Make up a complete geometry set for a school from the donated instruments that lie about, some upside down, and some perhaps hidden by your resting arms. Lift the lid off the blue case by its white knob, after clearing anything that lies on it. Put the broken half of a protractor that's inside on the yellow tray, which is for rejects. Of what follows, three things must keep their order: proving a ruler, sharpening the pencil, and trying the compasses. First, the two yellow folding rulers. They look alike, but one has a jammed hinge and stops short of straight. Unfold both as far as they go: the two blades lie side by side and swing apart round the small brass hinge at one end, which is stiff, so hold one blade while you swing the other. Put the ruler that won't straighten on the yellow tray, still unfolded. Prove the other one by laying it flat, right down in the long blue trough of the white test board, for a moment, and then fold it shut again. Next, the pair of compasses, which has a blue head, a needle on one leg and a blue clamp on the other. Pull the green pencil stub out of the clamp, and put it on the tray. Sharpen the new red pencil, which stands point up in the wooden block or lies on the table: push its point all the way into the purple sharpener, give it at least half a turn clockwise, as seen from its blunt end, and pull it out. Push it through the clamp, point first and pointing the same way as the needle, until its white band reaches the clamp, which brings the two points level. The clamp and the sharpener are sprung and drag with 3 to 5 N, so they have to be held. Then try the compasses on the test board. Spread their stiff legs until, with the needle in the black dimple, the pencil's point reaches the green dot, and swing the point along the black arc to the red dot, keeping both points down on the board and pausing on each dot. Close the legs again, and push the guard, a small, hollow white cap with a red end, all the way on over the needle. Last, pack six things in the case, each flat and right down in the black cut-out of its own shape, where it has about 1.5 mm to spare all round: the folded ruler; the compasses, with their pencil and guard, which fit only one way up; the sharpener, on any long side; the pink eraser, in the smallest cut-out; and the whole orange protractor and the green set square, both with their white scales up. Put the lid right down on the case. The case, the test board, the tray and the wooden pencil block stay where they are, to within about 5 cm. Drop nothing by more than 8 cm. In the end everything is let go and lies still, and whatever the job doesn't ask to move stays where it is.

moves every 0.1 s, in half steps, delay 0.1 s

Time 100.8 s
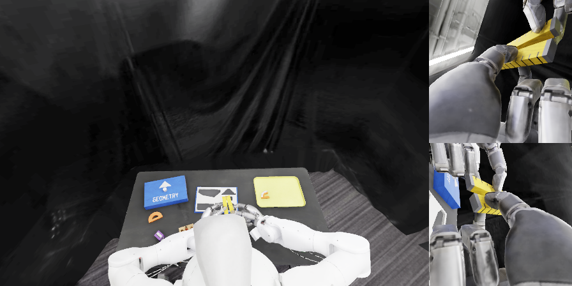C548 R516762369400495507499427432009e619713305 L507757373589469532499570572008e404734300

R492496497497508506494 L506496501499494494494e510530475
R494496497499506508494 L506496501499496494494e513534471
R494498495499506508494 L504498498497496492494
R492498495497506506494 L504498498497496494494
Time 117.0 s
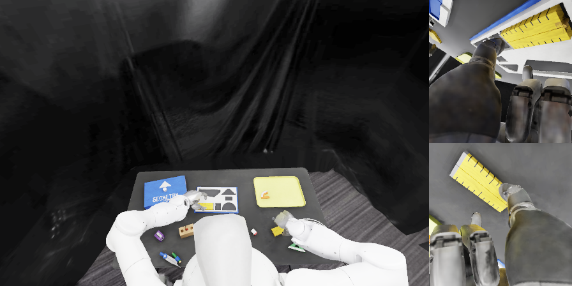C548 R584796358522597508533501406047e629695290 L477792394544590500500500600045e411700324

R504532502
R506532501
R506524501
R502516500
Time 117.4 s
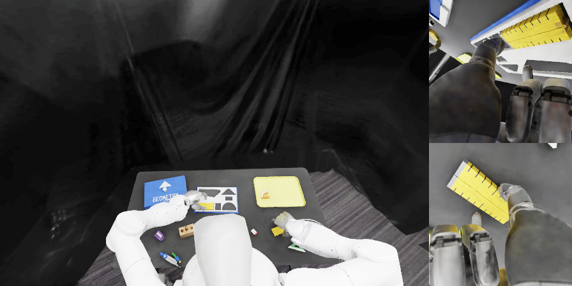C548 R586802359522597507533499406047e628697294 L477792394544590500500500600045e411700324

R500510500
R500506500
hold
hold
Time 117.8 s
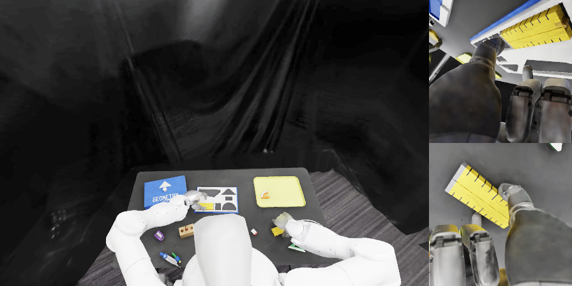C548 R586805359522597507533499406047e627698295 L477792394544590500500500600045e411700324

hold
hold
R500500500500500500460
R500500500500500500460
R500500500500500500465
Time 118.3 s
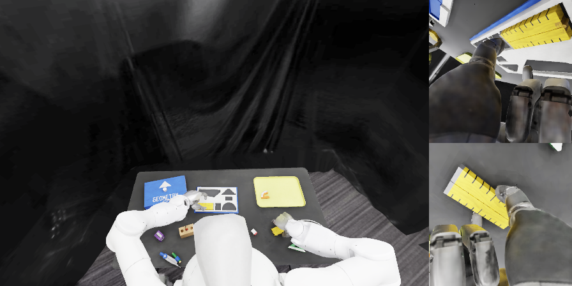C548 R586805359522597507533499406038e627698295 L477792394544590500500500600045e411700324

R500500500500500500465
R500500500500500500465
hold
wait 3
R500486500 L516474477476490480481
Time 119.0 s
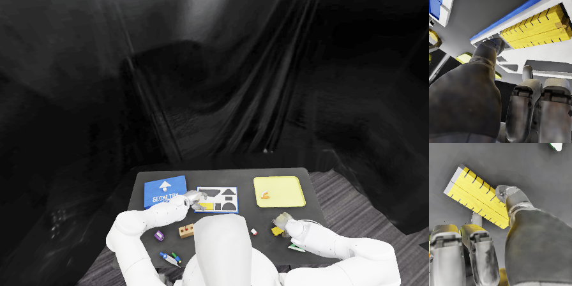C548 R586805359522597507533499406038e628697295 L477792394544590500500500600045e411700324

R502470500 L530448453453482462481
R486452505495506510490 L533436451447480459494
R469442505490514519490 L531434451447480459500
R447452509485524533490 L531430451447480459500
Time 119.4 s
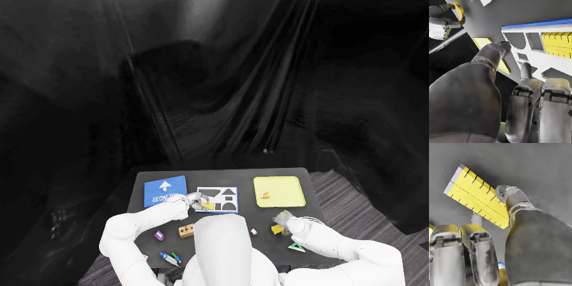C548 R584797359517599503530498404038e629695292 L484782385567571480492535593027e405698320

R427466511478534544490 L530430453445482461500
R419468513478536548490 L530430455445482461500
R420468515478536548490 L530430457445482461500
R421470513478536548490 L528434458445482463500
